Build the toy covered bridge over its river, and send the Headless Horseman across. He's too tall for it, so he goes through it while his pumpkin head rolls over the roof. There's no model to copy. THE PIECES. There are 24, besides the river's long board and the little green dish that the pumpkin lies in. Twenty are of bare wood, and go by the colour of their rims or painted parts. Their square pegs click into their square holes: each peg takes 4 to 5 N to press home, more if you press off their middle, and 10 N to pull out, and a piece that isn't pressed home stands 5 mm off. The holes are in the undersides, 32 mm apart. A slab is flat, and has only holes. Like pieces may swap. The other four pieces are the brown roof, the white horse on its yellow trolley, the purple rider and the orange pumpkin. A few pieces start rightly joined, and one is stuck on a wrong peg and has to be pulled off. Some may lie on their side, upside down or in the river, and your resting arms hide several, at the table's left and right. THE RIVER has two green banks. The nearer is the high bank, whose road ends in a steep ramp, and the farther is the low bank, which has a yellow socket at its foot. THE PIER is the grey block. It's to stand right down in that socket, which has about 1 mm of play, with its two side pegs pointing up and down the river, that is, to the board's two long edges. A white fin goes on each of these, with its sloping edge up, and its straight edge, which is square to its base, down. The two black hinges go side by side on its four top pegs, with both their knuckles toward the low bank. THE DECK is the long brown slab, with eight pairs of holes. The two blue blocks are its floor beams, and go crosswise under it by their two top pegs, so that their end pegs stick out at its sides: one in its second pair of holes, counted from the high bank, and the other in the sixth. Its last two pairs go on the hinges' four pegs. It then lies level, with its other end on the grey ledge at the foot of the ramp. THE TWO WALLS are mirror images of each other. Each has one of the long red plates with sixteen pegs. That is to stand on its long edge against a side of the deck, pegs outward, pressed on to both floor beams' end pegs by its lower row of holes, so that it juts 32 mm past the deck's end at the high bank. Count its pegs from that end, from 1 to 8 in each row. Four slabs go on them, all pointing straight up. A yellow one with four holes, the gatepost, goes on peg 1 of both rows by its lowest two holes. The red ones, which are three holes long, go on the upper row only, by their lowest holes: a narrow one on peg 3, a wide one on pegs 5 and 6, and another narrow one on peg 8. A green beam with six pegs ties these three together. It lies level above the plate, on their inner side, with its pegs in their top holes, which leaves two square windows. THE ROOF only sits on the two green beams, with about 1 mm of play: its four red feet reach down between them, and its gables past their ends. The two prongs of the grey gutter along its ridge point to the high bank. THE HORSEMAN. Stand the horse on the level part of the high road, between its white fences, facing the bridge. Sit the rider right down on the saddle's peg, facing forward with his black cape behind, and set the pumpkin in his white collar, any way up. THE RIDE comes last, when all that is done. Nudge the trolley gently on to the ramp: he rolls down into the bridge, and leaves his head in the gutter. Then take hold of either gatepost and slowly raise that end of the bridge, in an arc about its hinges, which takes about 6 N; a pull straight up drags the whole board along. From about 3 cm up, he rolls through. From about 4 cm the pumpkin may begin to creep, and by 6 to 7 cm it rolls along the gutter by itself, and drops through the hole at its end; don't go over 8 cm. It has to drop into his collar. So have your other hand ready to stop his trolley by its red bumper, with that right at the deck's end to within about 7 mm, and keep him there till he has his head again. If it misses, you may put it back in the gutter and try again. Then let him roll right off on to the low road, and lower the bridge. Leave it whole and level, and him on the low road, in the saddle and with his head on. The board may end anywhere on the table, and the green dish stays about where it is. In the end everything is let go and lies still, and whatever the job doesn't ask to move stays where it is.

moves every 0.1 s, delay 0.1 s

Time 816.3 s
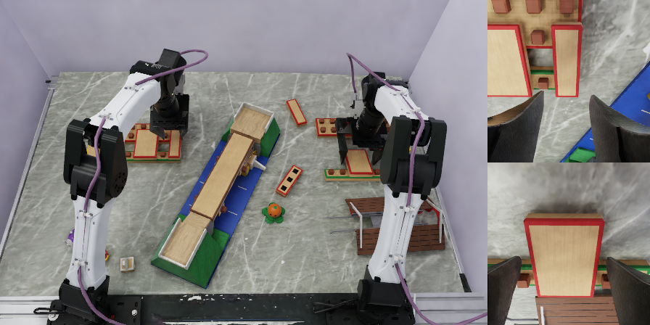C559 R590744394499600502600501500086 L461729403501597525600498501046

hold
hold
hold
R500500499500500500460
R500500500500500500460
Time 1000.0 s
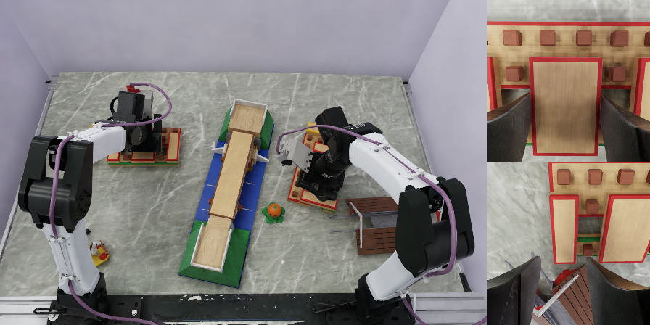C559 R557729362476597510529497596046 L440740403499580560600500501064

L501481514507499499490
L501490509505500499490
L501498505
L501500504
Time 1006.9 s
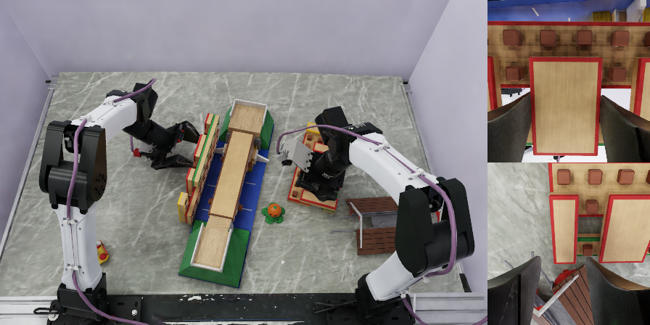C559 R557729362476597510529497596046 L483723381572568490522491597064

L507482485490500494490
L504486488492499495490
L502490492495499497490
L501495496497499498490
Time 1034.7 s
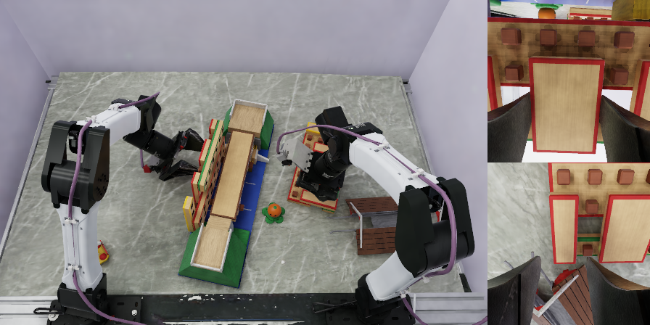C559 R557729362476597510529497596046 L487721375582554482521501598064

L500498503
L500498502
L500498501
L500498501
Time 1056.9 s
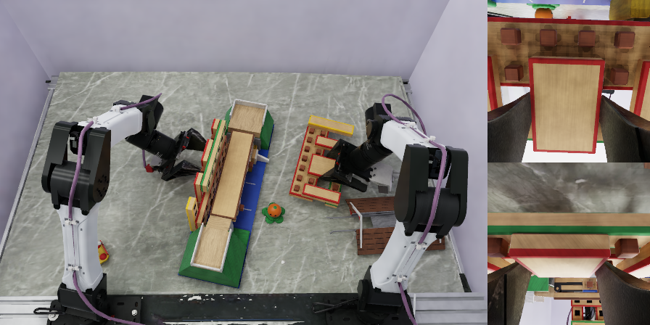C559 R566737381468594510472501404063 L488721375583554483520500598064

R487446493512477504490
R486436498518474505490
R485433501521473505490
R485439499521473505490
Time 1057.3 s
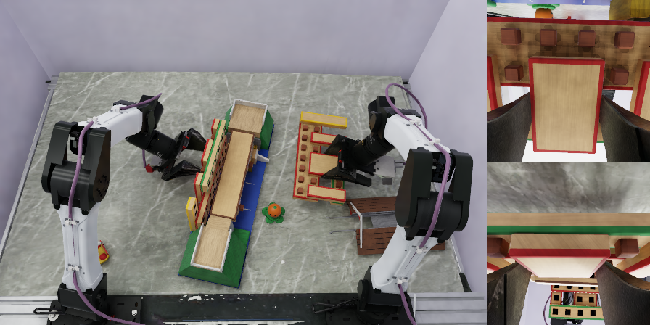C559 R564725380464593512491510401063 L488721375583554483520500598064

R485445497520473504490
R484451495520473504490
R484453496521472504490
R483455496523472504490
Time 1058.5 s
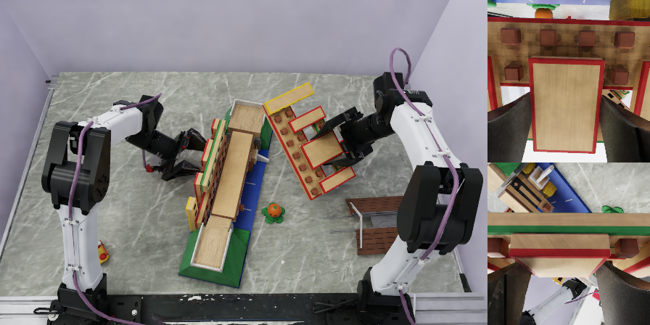C559 R555707379447582522550551430063 L488721375583554483520500598064

R481468503531474504490
R481471502530474504490
R481474500530474504490
R482477499529475504490
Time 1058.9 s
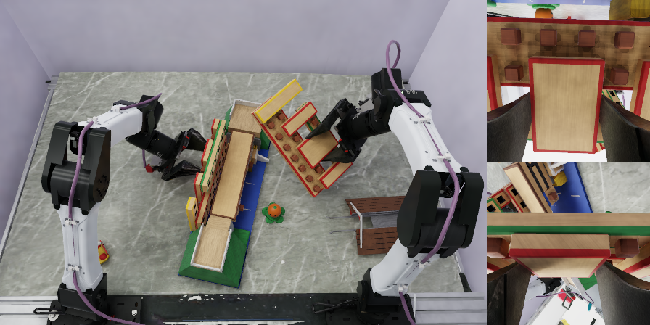C559 R551703379441576527562564455063 L488721375583554483520500598064

R482479497529475504490
R482480497529475504490
R481480498529475504490
R481480498530475504490
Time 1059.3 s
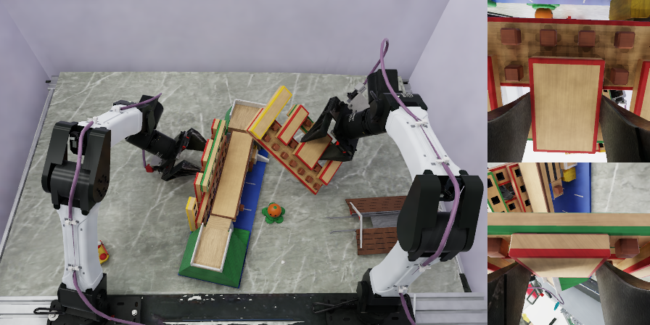C559 R548703379436571528569570481063 L488721375583554483520500598064

R481480498530476504490
R482480498531476504490
R482480498531476504490
R482480499532476504490
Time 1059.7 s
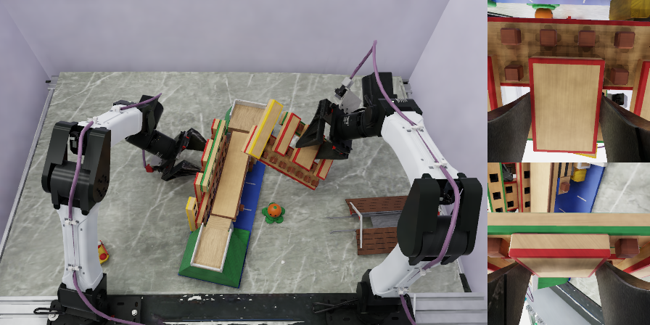C559 R544703378430566529570571509063 L488721375583554483520500598064

R481481499532477504490
R481482498532477504490
R481482498532477504490
R482482499533477504490
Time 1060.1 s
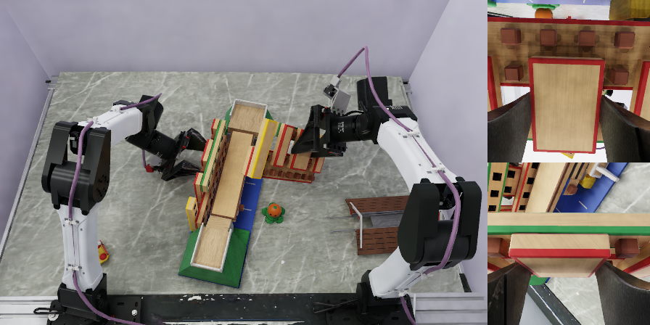C559 R541704376425560528566565537063 L488721375583554483520500598064

R482483499533477505490
R482484499533478505490
R482484499534478505490
R481484499534478505490
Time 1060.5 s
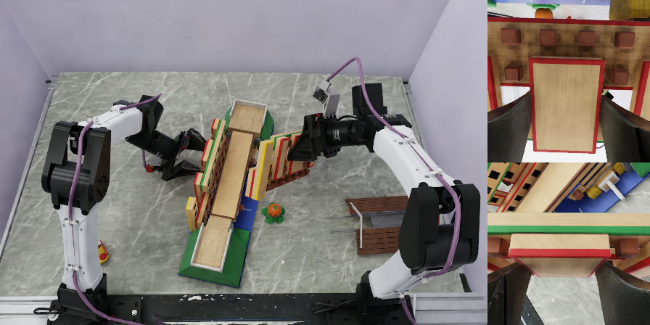C559 R538706375420554527558555561063 L488721375583554483520500598064

R481484499535478505490
R481485499535479505490
R482485499535479505490
R482485499535479505490
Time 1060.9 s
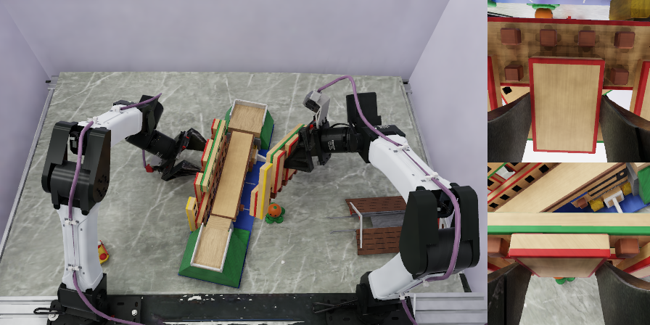C559 R535709374416548525545539580063 L488721375583554483520500598064

R482484500536479506490
R482485501536480506490
R483485501536482506490
R482484502530486506490
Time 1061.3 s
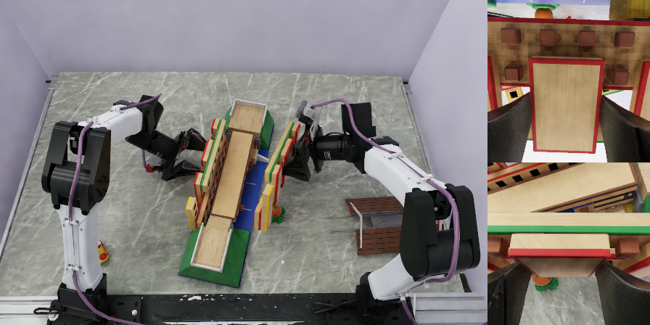C559 R532712373412542522532519593063 L488721375583554483520500598064

R483482503524489506490
R483480504519491505490
R484480504516493505490
R485483503514494505490
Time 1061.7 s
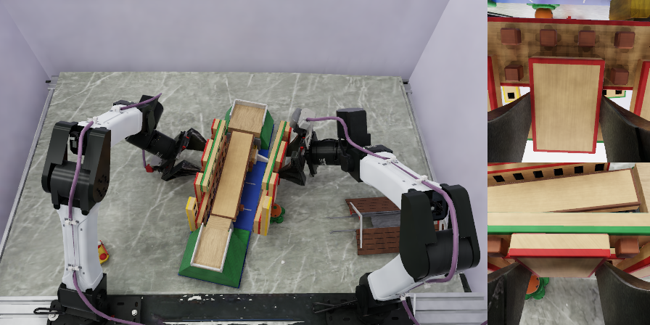C559 R528713373410538522526506596063 L488721375583554483520500598064

R486487502512495505490
R488487502510496504490
R491486503509496504490
R493486503507497504490
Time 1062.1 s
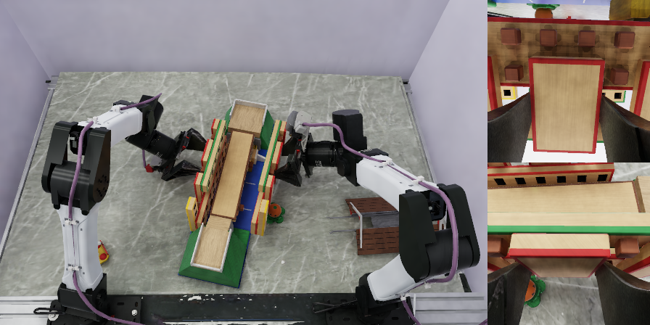C559 R526713373409536521523502597063 L488721375583554483520500598064

R494487503506498504490
R495487502506498503490
R495488502505498503490
R495488501505497503490
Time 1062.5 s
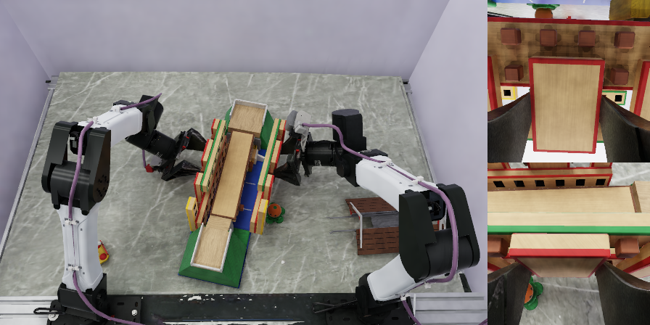C559 R526712373409535522523500597063 L488721375583554483520500598064

R496489501504498503490
R497491500503498502490
R498494500
R499496499
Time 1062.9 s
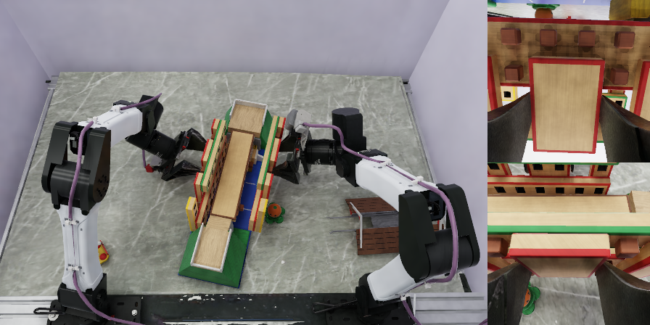C559 R525711373408532521521498598063 L488721375583554483520500598064

R500496500
R500497500
R501498501
hold
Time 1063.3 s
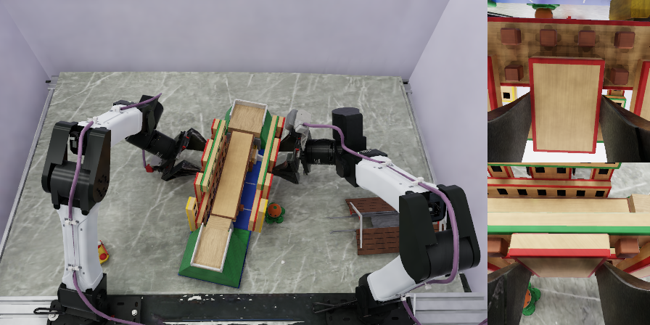C559 R525710373407531521521497598063 L488721375583554483520500598064

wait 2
R497504499499500500490
R494507497498500499490
R492509496
R491511496497500499490
R494514498496501499490
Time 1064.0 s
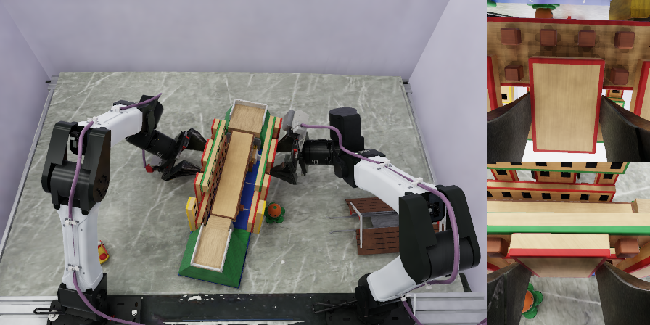C559 R522709372407531518518497598063 L488721375583554483520500598064

R496517499496502498490
R496519499495502498490
R496522498495502498490
R498521500495503497490
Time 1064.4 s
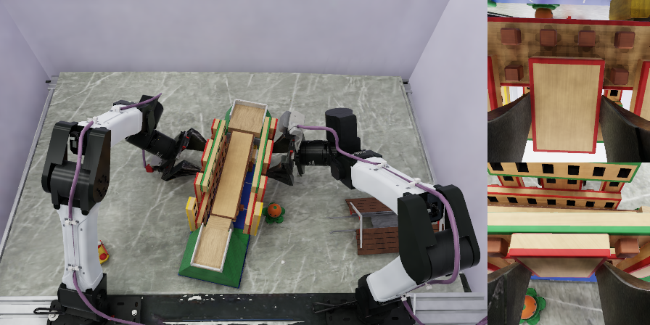C559 R520709371406530517517497599063 L488721375583554483520500598064

R501520501495503497490
R502518503496504497490
R503517503496504497490
R503517503496504497490
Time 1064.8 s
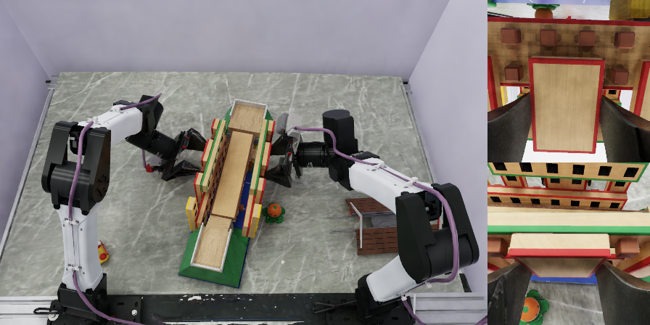C559 R519710370406530516516498599063 L488721375583554483520500598064

R503517503496504497490
R503516503496503497490
R502511502498502498490
R501504502
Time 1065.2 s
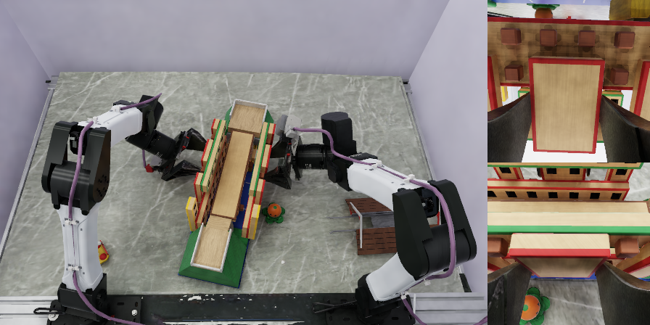C559 R520714371407533517519502598063 L488721375583554483520500598064

hold
hold
R500498500
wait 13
R497500498
R495501497501499500490
R494503497
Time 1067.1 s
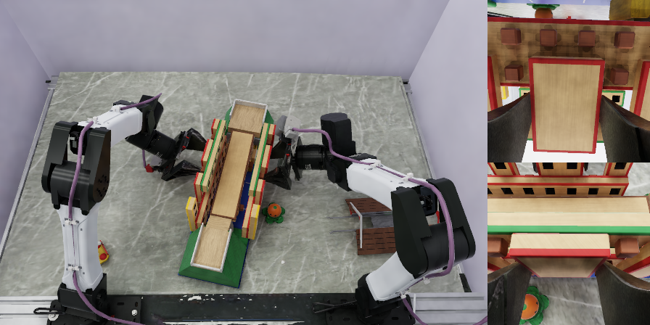C559 R520715371407533518519501598063 L488721375583554483520500598064

R493504496
R495504498
R496504499
R498504501
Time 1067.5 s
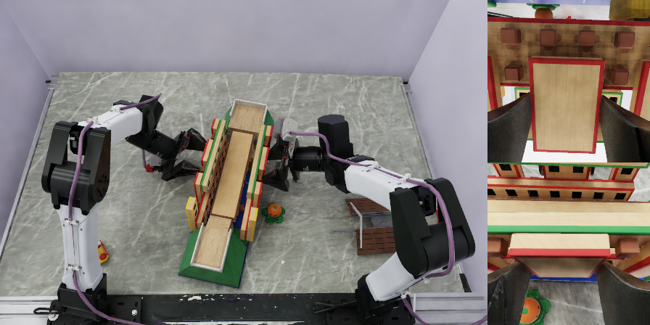C559 R518715370407532517517499598063 L488721375583554483520500598064

R498505501
R499505501
R499505500
R499506500498502499490
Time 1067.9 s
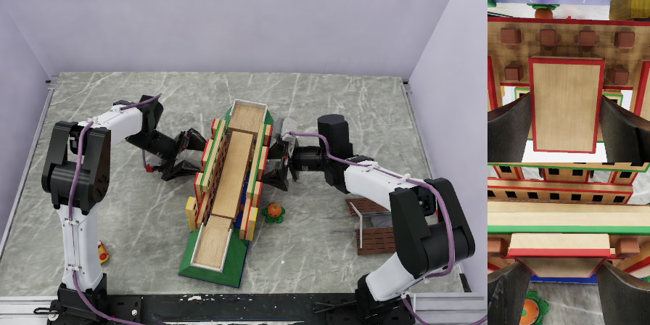C559 R518714370407532517517498599063 L488721375583554483520500598064

R500506500498502499490
R500505501498502499490
R501504502
R501503502
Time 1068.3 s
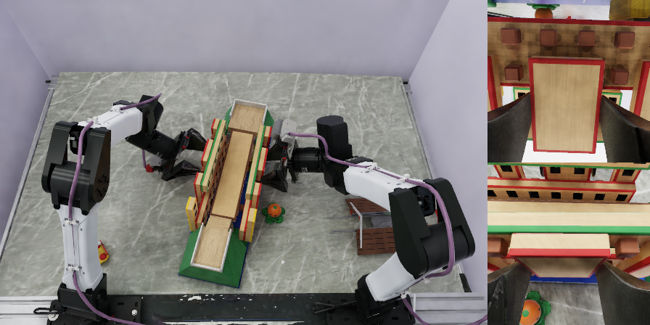C559 R518715370407532517518500598063 L488721375583554483520500598064

R500503501
hold
hold
hold
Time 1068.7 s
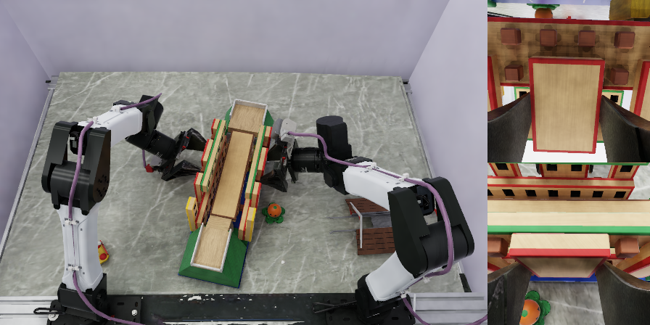C559 R518716370407533518519500598063 L488721375583554483520500598064

hold
R499501499
R498502499
R497503499
R498502500
R498502501
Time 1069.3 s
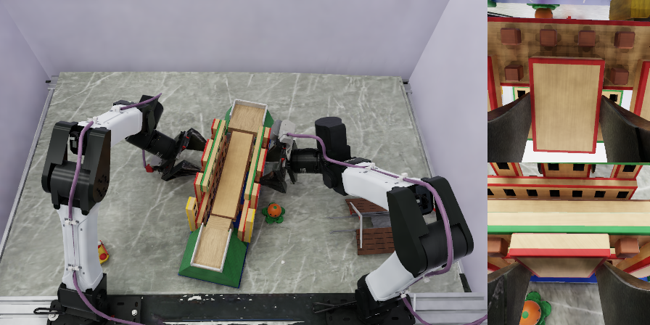C559 R517717369407533517518500598063 L488721375583554483520500598064

R499500502
R499500502
R499500501
R498500501
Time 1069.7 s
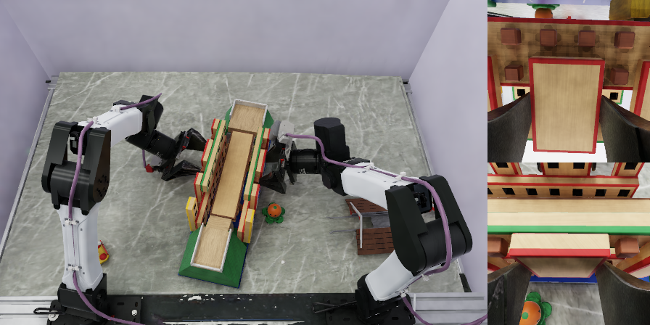C559 R517717370407533517519501598063 L488721375583554483520500598064

R498499501
R498499501
R498500501
R498500502
R497500501
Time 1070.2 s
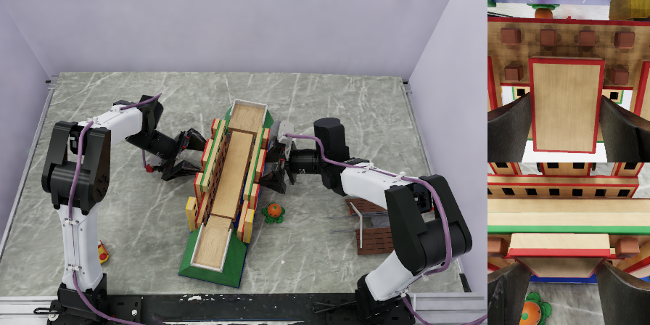C559 R517718370407533518519500598063 L488721375583554483520500598064

R498500501
hold
hold
hold
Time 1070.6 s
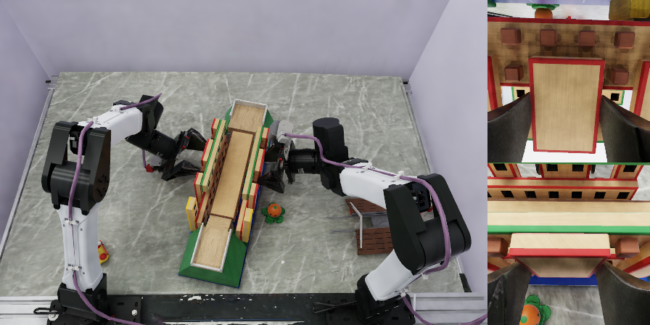C559 R516717370407533518519500598063 L488721375583554483520500598064

hold
R500500500
hold
R499500500
R499501500
R498500500
R498500500
R498500500
R498500500
R498500500
R498500500
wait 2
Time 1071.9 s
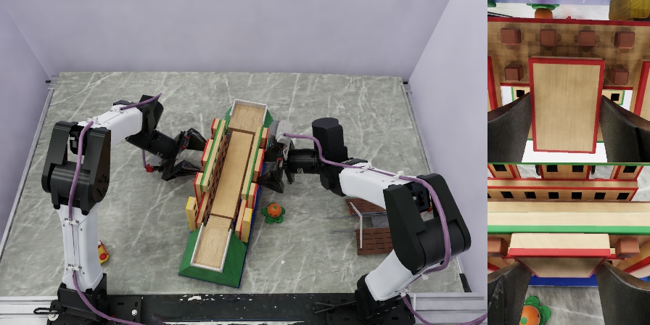C559 R516717370407533518519500598063 L488721375583554483520500598064

hold
hold
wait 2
R500500500501499500521 L500500500501500499521
R500500500501499500521 L500500500501500499521
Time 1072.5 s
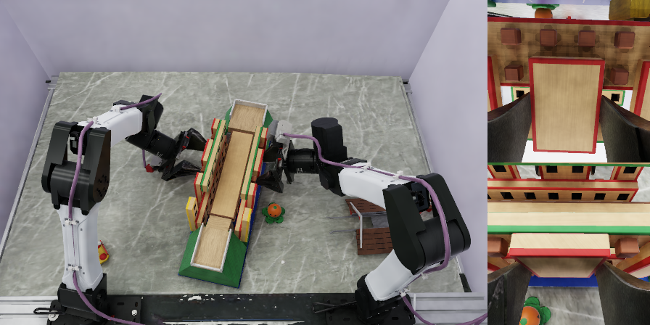C559 R516717370407533518519500598063 L488721375583554483520500598064

R500500500501499500520 L500500500500500499520
hold
R502500501 L499503500
R502500501 L499503501
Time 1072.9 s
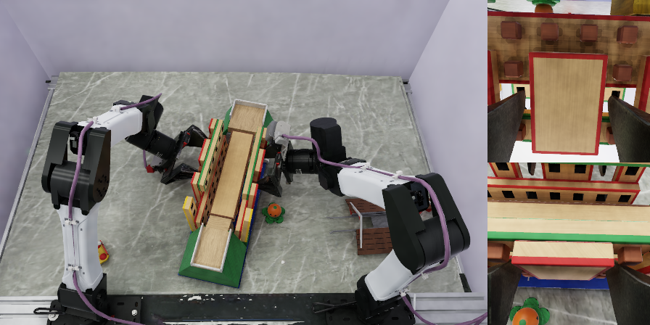C559 R515717370407533517518499598083 L489720375584552483520500598083

R502500501 L499503501
R513499494497499500500 L490498499500501501500
R524498487496497500500 L481493498
R535490488498498501500 L474488499499502502500
R540481491501500502500 L469482503
R529484495505501505500 L465480506503503503500
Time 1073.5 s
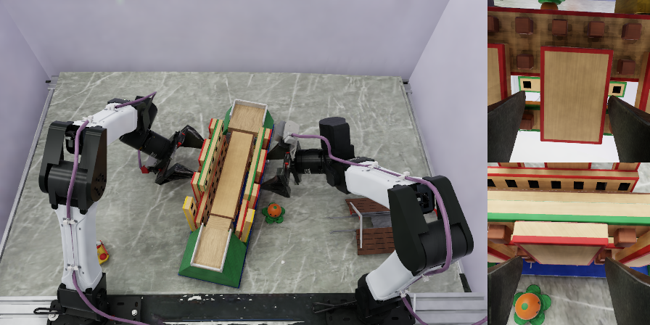C559 R523715370407532517518500598083 L483717375584552482520501598083

R516494498506502507500 L463485504505504504500
R504508497504501508500 L464498489510507509500
R500518496502501508500 L467510475514509513500
R498519497501501509500 L470516461516512517500
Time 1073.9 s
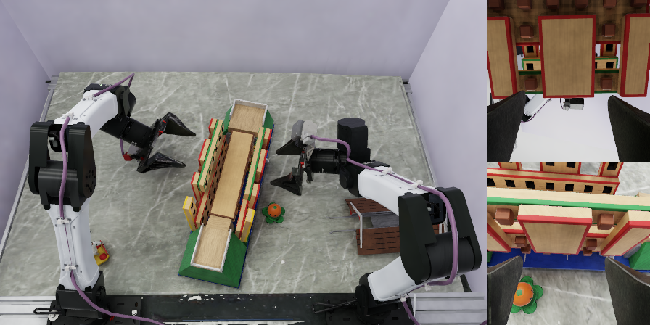C559 R526714370405525519518494598083 L472714376582555485521494598083

R498519498501501509500 L471511456520513518500
R499512498501501507500 L478505471519511515500
R499509498501501506500 L477510473519511516500
R499509498501501506500 L474516473518510517500
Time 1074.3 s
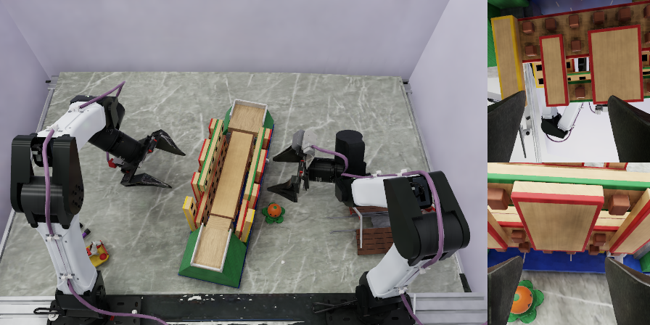C559 R525720370404518519519494598083 L467714364573567486532484593083

R500510496500501505500 L478517477513508515500
R500515494498501505500 L480516482514505517500
R500514494498501505500 L483516488516503519500
R500515495498501505500 L494525497511497519500
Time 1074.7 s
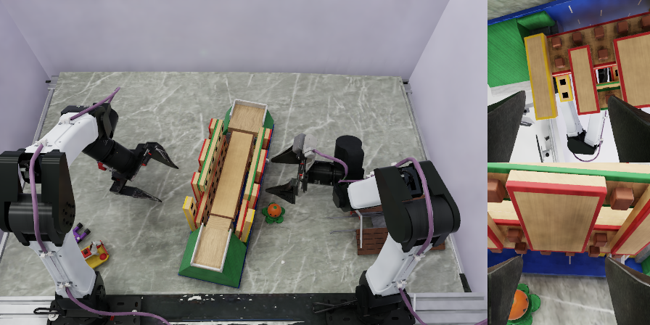C559 R524723370403513519518494598083 L462718355564576491539478589083

R500517495498501505500 L505529510507491517500
R497515495497501504500 L518528528499488510500
R495515495496501503500 L525527537493486504500
R494513494496501502500 L523522540490486500500
